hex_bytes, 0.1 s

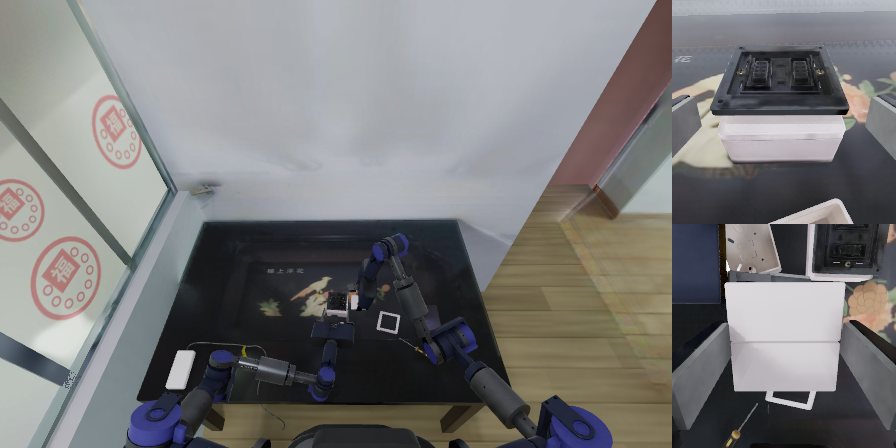R 59 1115 621, -18 98 0, 5 1 100, 58. L -31 1244 640, 9 38 92, 100 -1 -10, 90. Camera 1316, -2 74 67, 100 3 0

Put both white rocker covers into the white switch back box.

81A7E58398198327E27F87F17F37C27FD7F77FA000
